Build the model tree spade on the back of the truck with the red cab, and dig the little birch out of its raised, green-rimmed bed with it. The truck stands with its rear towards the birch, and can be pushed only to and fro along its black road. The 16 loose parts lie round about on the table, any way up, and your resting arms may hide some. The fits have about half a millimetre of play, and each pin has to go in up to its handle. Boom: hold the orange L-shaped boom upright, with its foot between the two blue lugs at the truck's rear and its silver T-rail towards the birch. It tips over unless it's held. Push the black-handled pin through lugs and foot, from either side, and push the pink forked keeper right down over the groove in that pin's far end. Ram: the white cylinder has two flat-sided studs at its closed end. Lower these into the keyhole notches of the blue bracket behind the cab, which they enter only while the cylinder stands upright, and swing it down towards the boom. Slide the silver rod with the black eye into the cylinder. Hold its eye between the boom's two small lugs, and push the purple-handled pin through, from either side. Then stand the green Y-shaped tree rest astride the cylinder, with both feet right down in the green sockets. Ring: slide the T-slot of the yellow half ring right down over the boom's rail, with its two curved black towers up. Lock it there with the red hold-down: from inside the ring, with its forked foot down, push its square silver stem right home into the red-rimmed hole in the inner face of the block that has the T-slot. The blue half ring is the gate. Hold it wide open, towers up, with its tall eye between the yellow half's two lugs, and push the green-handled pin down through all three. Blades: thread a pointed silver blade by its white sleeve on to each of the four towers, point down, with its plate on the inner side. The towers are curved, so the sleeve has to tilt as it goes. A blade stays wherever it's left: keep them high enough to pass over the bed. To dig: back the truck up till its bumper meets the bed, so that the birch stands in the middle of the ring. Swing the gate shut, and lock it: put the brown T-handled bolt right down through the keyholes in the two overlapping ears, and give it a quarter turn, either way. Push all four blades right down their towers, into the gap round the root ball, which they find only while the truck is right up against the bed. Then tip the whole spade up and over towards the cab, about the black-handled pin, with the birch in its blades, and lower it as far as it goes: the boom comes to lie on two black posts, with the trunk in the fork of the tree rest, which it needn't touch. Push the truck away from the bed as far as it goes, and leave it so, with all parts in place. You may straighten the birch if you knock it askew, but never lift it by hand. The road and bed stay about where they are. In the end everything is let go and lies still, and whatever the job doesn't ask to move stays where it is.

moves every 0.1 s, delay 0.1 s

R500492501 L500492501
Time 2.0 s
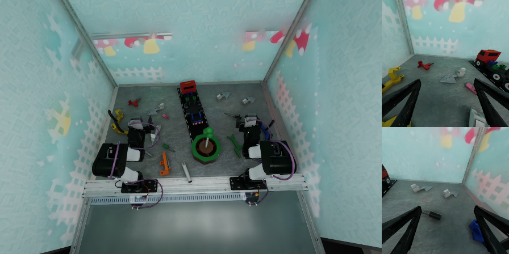C562 R583710381514512598598485488093 L424710379496508600599490505093

R500485502499500500500 L501484502498500500500
R500475503496499501500 L501474503496500500500
R500466506495499501500 L502465506494500501500
R499466505490498502500 L502466505489501501500
R499477500484498502500 L503478501483501502500
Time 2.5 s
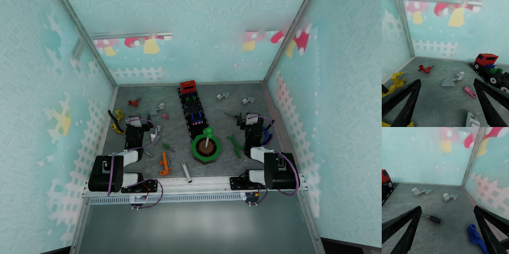C562 R583701382514512598598485488093 L424700379496508600599490505093

R499488491478497503500 L503488492477501502500
R500493484475497504500 L504493485474502502500
R500494474473497505500 L504493475473502503500
R498493467473497506500 L503491466473502503500
R496495459474498507500 L503493457473502503500
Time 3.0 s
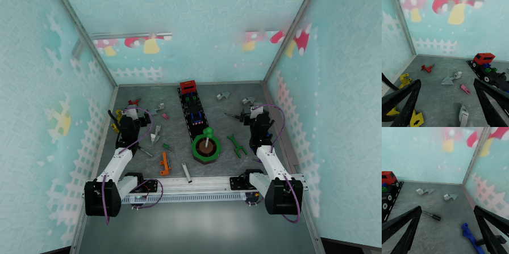C562 R583689380511526596599485493093 L425689377497524597599491505093

R495497453475498507500 L501495452474502504500
R496501456477498506500 L500499456477502503500
R497502455479499506500 L499502454479502504500
R496500454481499506500 L499501452480502503500
R494497450482499506500 L499497448481502503500
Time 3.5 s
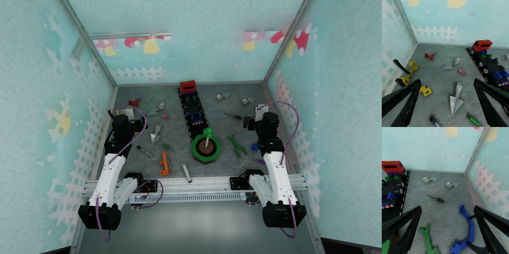C562 R582683365506547588599489499093 L425683363498545589600494505093

R495497461486499505500 L500494459487502503500
R495497460487500505500 L500494459488502503500
R495498458487500505500 L499498456487502503500
R494496452487500506500 L497496451486502503500
R495493462491500505500 L497493460490501503500
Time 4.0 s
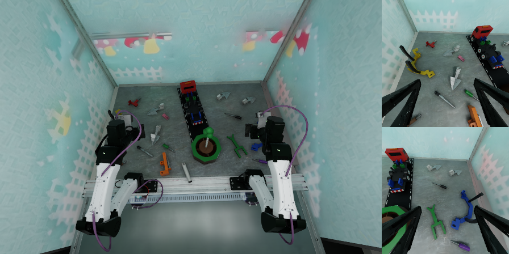C562 R580681349503562578600493502093 L425681346499560580600496504093

R495495460491501505500 L497494458490502503500
R494499461490500505500 L497498459489502503500
R494497460491501505500 L496498458490501502500
R495496470494501504500 L497496467493501502500
R495497474494500504500 L498498471494501502500
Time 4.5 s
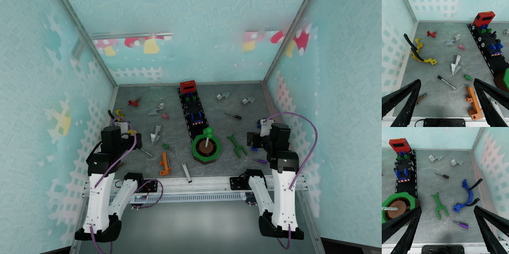C562 R578680336501569572600497502093 L424679333499568573600498503093

R495499477494500504500 L498498475495501502500
R495496478496500504500 L498497477496501502500
R495495480497500503500 L497494479497500501500
R496495483 L497494482
R496495488 L497494487
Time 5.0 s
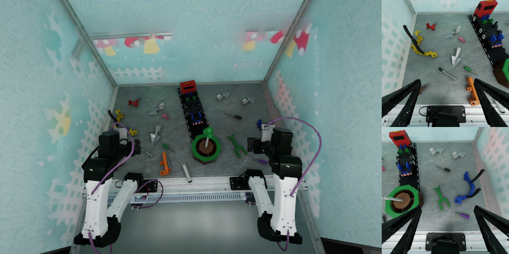C562 R577680328499574567600500502093 L424679325499573568600500502093

R497495489 L498495488
R497494490500500502500 L499494488499501501500
R497493489 L499493487
R496493488499500502500 L498493487
R497493491 L498494490
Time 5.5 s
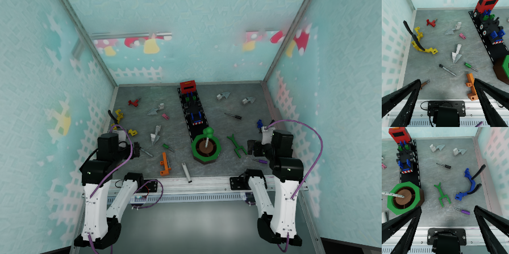C562 R577681325498575566600500502093 L424679322499575566600500502093

R498494493 L499495493
R499494496 L500494495
R499495497 L500493497
R499494498 L499493497
R499494499 L499493497
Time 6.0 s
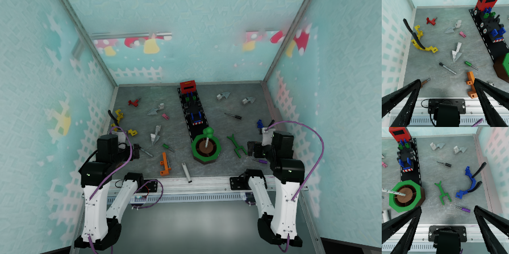C562 R576680323498576565600501502093 L424680320499575566600500502093

R499494499 L499493498
R499494499 L500493498
R499494499 L500493498
R499494499 L500493498
R499494499 L499493498
R499494499 L500493498
R498494499 L500493498
R499494499 L500493498
R499494499 L499493498
R500494499 L499493498
R500494499 L499493498
R500494499 L500493498
R500494499 L500493498
R501494499 L500493498
R500494499 L500493498
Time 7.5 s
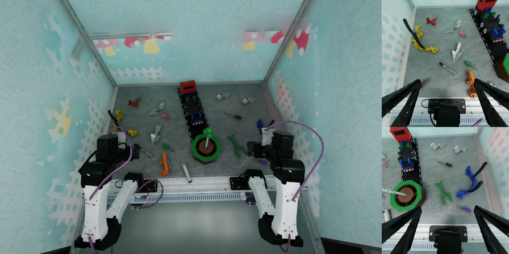C562 R576681323497576564600502502093 L424680320499576566600500502093

R500494499 L500493498
R500494499 L500493498
R500494499 L500493498
R500494499 L500493498
R500492506500496499500 L505498503497500498500
R500491514498493497500 L510502509494500495500
R499490526495487495500 L519511516487499492494
R496492536493481494500 L525518523482497490494
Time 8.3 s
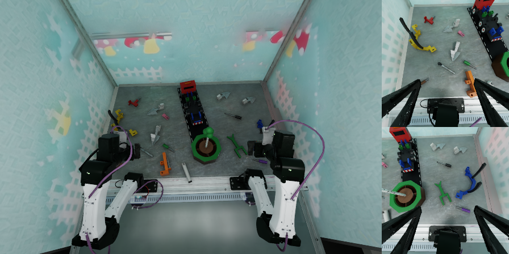C562 R577680324498577564600501503093 L425681321501577563600499501093

R495493531495483496500 L523515519485497491500
R496493534497481496495 L525516517486495491490
R498491535500481496495 L527517515487494491490
R499489534501482497500 L528516513488495492494
R499494539500480497494 L531522513485494493489
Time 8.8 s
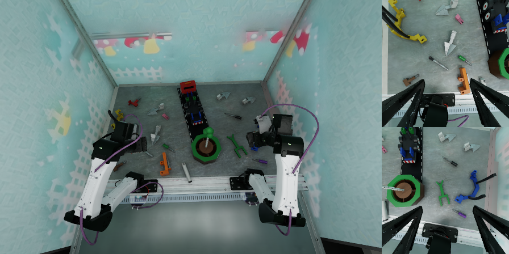C562 R576680334491584553598498520089 L432688327505588546600493503079

R500497541500479498494 L532526511484493495490
R500496539501480498500 L531526508485493495493
R502498541502480499494 L531530504484492497491
R502500542503479500494 L531533500484491498491
R503501540503479501500 L530532498484491499494
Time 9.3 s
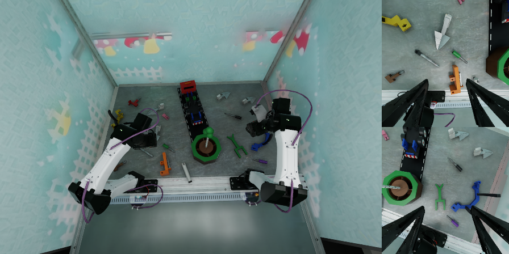C562 R577683347484589543592498540082 L443697331506596527599491509066

R504504542504479501493 L527532495486491500500
R505507543504478502493 L523531494488491501500
R505508541504479502500 L520529492489493502500
R506512541505479503494 L516526492491494502500
R506514540506479504494 L512524493492494502500
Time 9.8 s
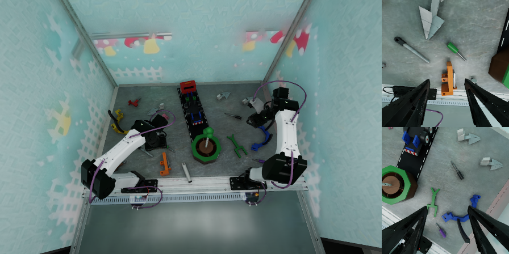C562 R580690363474590533580501560070 L454711331502600509598497517061

R507515539506479505500 L509522492494495501500
R508518539507480505494 L506518493495496501500
R508520538507480506495 L504515493496497501500
R507522535508481506500 L503512495497498501500
R507523534508481507500 L502508495497498500500
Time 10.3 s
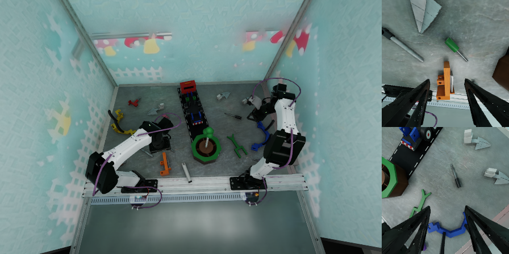C562 R584701377464589527565504576061 L457717330500600505598499521061

R507525532509482507500 L501506495497499500500
R506523529508484507500 L500504494497499500500
R505522525508486507500 L499503494497499501500
R503518521508488507500 L499503493497499501500
R502514518508490507500 L499503494497499501500
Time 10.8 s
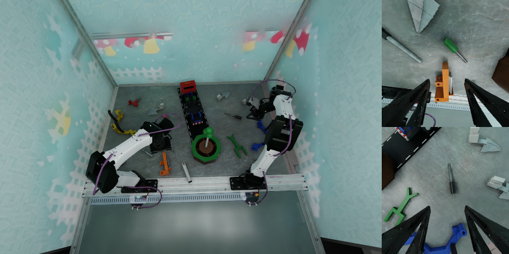C562 R587714386456587522552505585061 L457719330501600505598498522061

R501508514507492506500 L499503493497499501500
R500505513507494506500 L498503494497500501500
R499503511506495505500 L498503493497500501500
R499503509505496505500 L498503493497500501500
R499504508504497505500 L498503493497500501500
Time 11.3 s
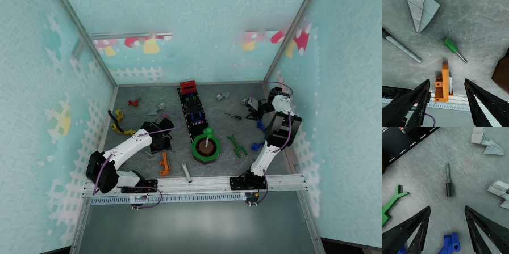C562 R588721390451585522544502590061 L457719330501600505597498522061

R499504507503497505500 L499502494497500501500
R497504506503497506500 L499502494497500501500
R496504505502498506500 L499502494497500501500
R496502505502498505500 L499502494497500501500
R496500504502499505500 L499502494497500501500
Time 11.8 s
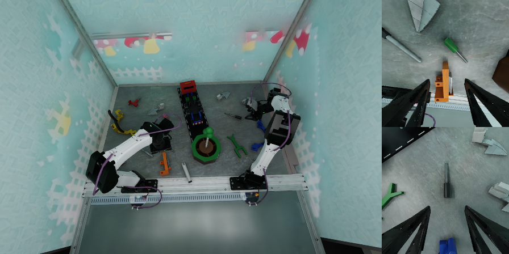C562 R588724392450584522541501591061 L457719330501600505597498522061

R496498502502499505500 L499502495
R496498501501499505500 L498501496
R495498500501499505500 L498501497
R495498499500499505500 L498500497
R495498499500499505500 L498500497
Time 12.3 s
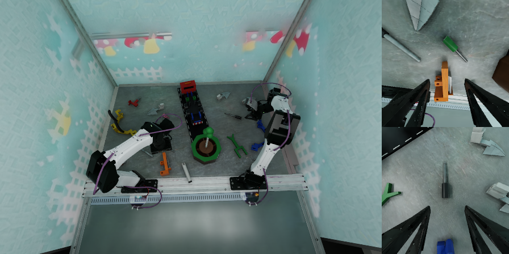C562 R588725393450584523541499591061 L458719329501600504597498522061

R495498499500499506500 L498500497
R495498499500499506500 L498500497
R495498499500499506500 L498500497
R495498499500499505500 L498500498
R495498498500499505500 L498500498
R496498498500499505500 L498500499
R497498498499499504500
R497499498499500504500
R498499498499500504500
